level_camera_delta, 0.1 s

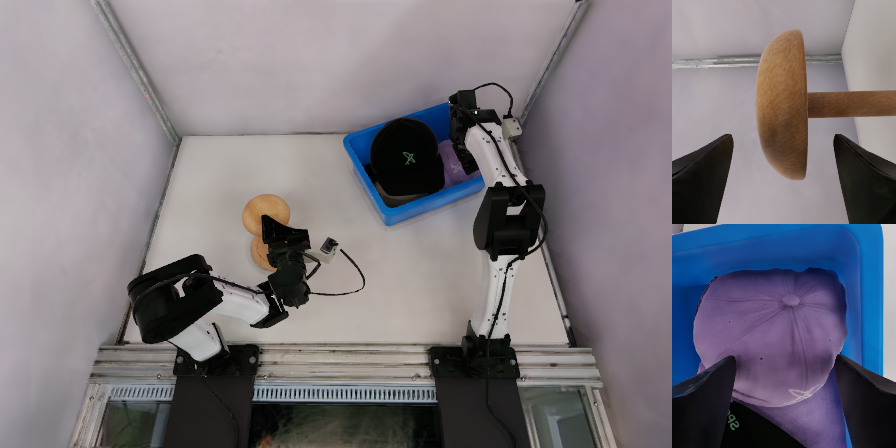R 346 803 689, 53 75 39, 31 25 -92, 73. L -176 777 453, -19 1 98, -2 100 -1, 75. Camera 965, -2 86 51, 100 3 0

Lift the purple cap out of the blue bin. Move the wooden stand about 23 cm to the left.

R501506504499498500499 L496500507500493499499
